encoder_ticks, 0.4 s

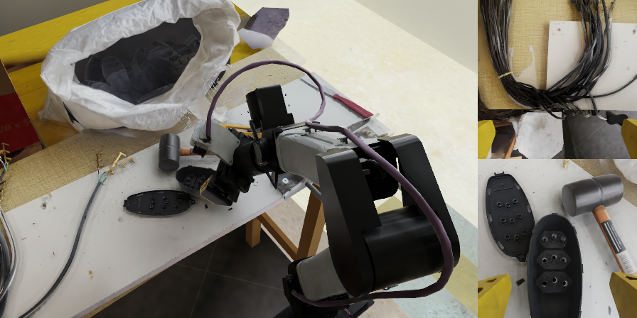R joints -20 72 32 -16 -33 -50, 298 -241 70, 63 36 -69, 60 -79 14, 75. L joints 13 78 98 -84 6 10, 276 274 293, 46 0 -89, 1 -100 0, 94. Camera -123 2 701, 51 -37 -78, -59 -81 0
1824,2867,2412,1870,1671,1482,75,2192,2930,3161,1097,2113,2166,94

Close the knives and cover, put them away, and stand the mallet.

1815,2941,2419,1868,1671,1473,75,2192,2930,3161,1097,2113,2166,94
